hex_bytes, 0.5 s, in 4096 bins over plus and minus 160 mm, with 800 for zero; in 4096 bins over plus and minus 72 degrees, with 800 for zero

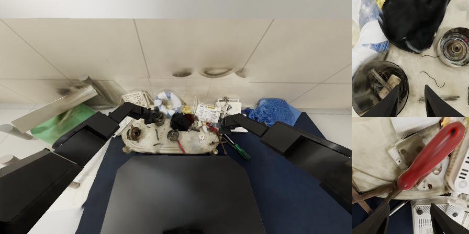R 324 672 291, 6 98 17, 11 -18 98, 49. L -138 624 347, 60 79 13, 20 1 -98, 31. Base. Camera 749, 0 86 51, 100 0 0

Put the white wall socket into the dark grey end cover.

D6459B7758FC83874D7F36768F781065966DAB2AD6800800800
